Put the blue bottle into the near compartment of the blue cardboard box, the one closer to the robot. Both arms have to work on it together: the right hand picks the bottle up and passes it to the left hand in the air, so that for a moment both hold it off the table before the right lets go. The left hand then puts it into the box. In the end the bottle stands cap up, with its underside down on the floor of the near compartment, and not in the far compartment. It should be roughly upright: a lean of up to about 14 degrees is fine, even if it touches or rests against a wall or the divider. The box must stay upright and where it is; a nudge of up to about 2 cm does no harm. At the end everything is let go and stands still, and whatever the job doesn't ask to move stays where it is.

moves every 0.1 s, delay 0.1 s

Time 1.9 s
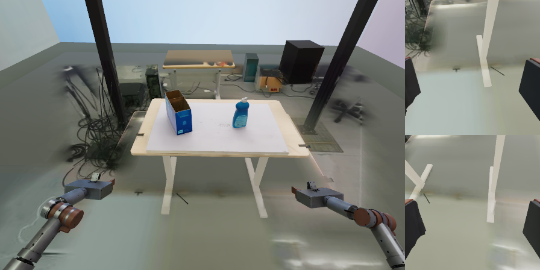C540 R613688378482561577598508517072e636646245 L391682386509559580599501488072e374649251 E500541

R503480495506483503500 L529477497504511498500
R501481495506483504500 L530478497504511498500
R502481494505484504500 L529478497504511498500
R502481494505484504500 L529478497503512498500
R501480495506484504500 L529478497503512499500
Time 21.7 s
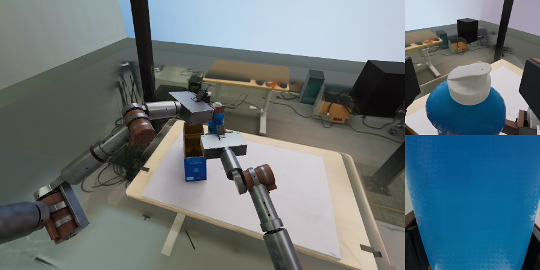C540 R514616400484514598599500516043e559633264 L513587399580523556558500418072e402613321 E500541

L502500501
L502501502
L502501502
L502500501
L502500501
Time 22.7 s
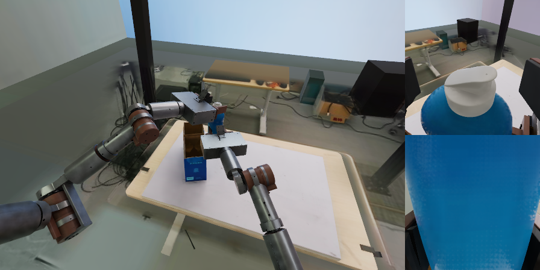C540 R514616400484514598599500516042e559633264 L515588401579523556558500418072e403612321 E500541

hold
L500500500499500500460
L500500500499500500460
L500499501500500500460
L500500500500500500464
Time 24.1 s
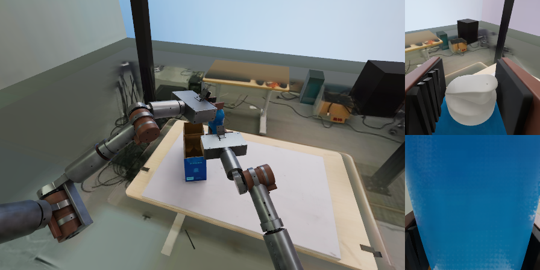C540 R514616400484514598599500516047e560633264 L516587401579523556558500418034e404612322 E500541

R499499500500500500521
hold
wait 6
R502499492e505504495
R507496472501499499500e515512482
R510493449502498498500e527519469
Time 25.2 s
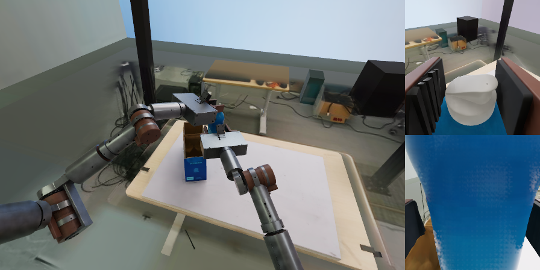C540 R514613397484513598599500516073e561634262 L516590401579525556558499418034e404612322 E500541

R510495435500497499500e533520462
R508495435499496501500e532516463
R505497455499497501500e522510474
R502500482e509503490
R500501497
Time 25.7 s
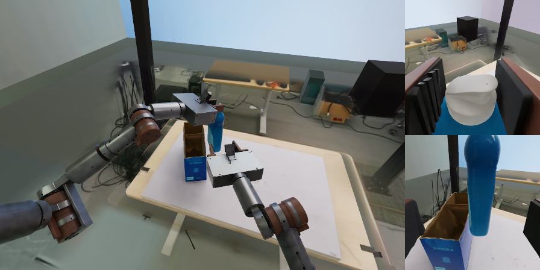C540 R518610370479513597598500521073e574642247 L516590401579525556558499418034e404612322 E500541

hold
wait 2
L498501501e497499501
L492504504499502501490e491497503
L485507507499505502490e484495505
L477507510499506502490e476492507
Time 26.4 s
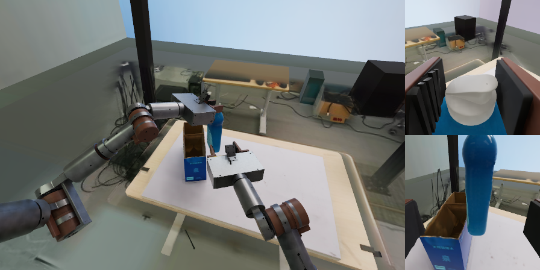C540 R518610369479513597598500521073e574642247 L515591402581526553555499416034e401611322 E500541

L472504510499506501490e472490508
L470499510500506500490e470489507
L470495510500505500490e472488506
L472492509500504499490e475488505
L478490507501503498490e479491503
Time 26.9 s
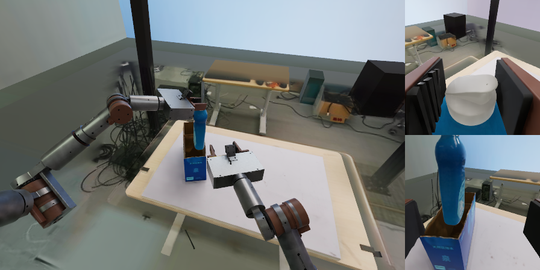C540 R518610369479513597598500521073e574642247 L500591407586527543545500411034e388606326 E500541

L487493503501502498490e488494502
L494498502e495498500
hold
hold
hold
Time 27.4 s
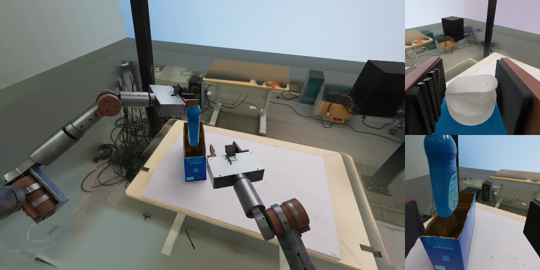C540 R518610369479513597598500521073e574642247 L495588408587524542543500410034e382605326 E500541

hold
L501509501e501503498
L502532502500501500490e503513492
L503559502e505524484
L501578500e506531478
L499582497e506531476
L498571495e506526478
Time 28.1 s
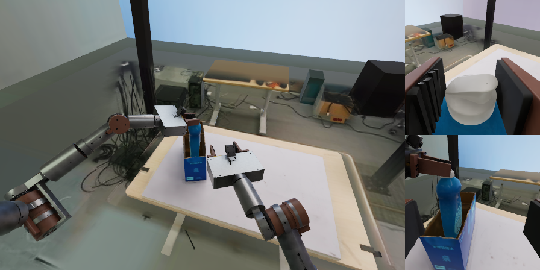C540 R518610369479513597598500521073e574642247 L495615409588524541542501409034e384614320 E500541

L498545495499499500490e504516485
L499517498e500506494
L500503500
hold
hold
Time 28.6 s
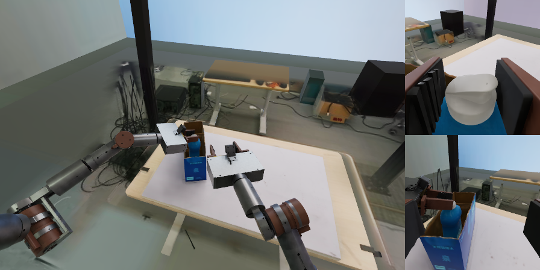C540 R518610369479513597598500521073e574642247 L494631408587525542543500410034e385620314 E500541

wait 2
L500502500
L500504500
L500504500
L500504500
L501504500
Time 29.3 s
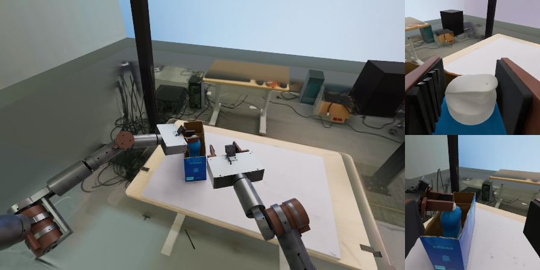C540 R518610369479513597598500521073e574642247 L494633408587525542543501410034e385621314 E500541

L500503500
L500503500
L500503500
L500503499
L501502500
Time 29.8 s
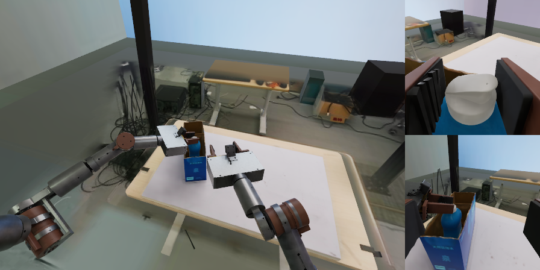C540 R518610369479513597598500521073e574642247 L495634408587525542543501410034e386621314 E500541

L500502500
L500503500
L500504500
L500503500
L500503500
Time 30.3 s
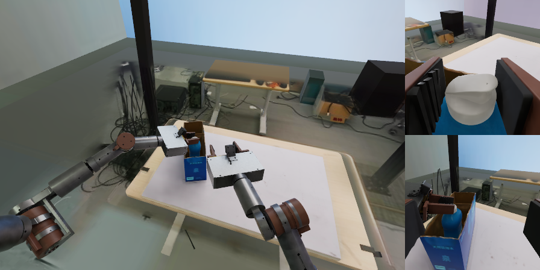C540 R518610369479513597598500521073e574642247 L495635408588524542543501410034e386621314 E500541

L500503499
L500502499
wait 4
L500501500499500499539
L500501500499500499539
L500500500500500500528
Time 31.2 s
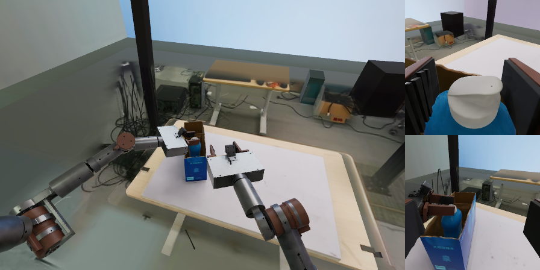C540 R518610369479513597598500521073e574642247 L495635408588523542543500410056e387621314 E500541

hold
hold
hold
hold
L499494499
L497488498
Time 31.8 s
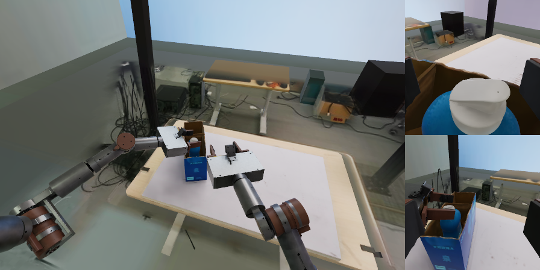C540 R518610369479513597598500521073e574642247 L495635408588523542543500410072e386621313 E500541

L492480496
L488474495
L482468492
L477464490
L478466490
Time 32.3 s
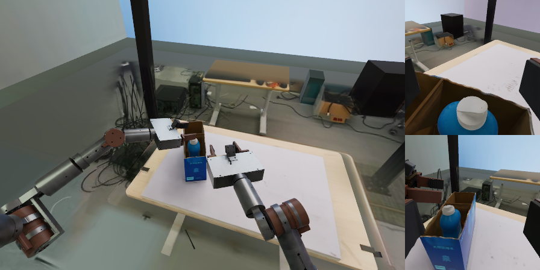C540 R518610369479513597598500521073e574642247 L489621405588523542543499410072e379620314 E500541

L480471491
L485476493
L488482496
L493490498
L498498500
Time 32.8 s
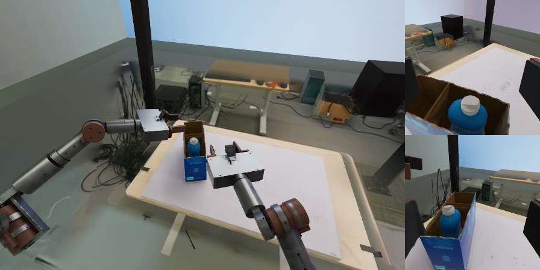C540 R518610369479513597598500521073e574642247 L481608400588523541543499410072e370618313 E500541

hold
hold
hold
hold
hold
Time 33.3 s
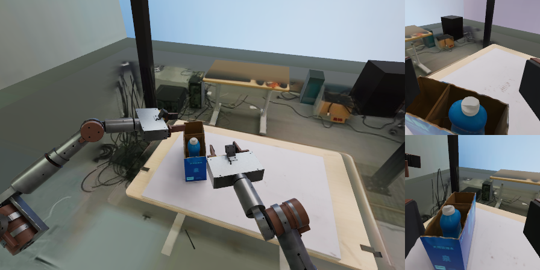C540 R518610369479513597598500521073e574642247 L480608400588523541543500410072e370617313 E500541

hold
hold
hold
hold
hold
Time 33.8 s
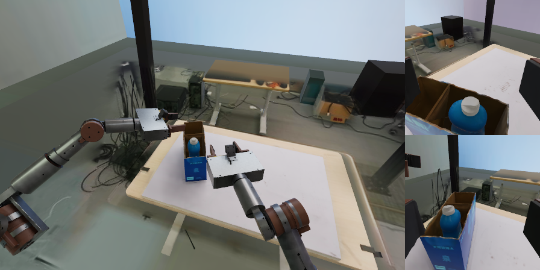C540 R518610369479513597598500521073e574642247 L480608400588523541543500410072e370617313 E500541

hold
hold
hold
hold
hold
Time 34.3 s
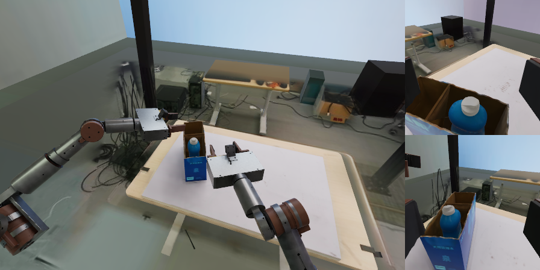C540 R518610369479513597598500521073e574642247 L480608400588523541543500410072e370617313 E500541

done
